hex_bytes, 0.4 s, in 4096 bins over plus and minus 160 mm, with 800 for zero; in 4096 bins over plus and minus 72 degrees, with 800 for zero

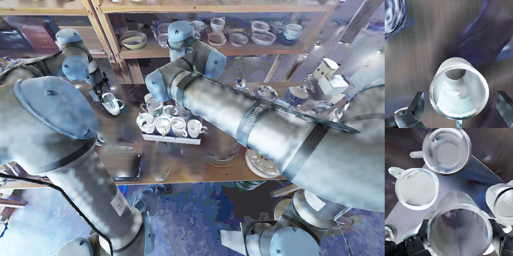R -29 548 479, 0 100 0, 55 0 -83, 69. L -437 629 586, 0 100 0, 1 0 100, 84. Camera 763, 2 85 53, 100 -2 0

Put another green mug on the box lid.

7FF7FD979800800800AC07F57F58EB8008008000BD
